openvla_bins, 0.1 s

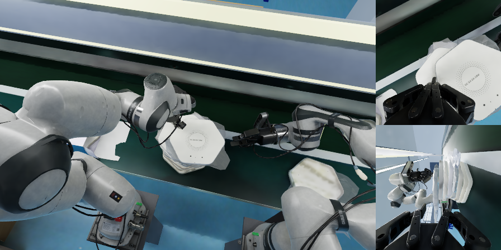R 199 72 946, -98 15 -10, -1 51 86, 49. L -51 1 972, 13 38 92, 74 57 -34, 0. Camera 1003, 0 -51 -86

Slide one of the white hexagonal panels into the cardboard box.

128 128 128 128 128 128 142 128 128 128 128 128 128 0
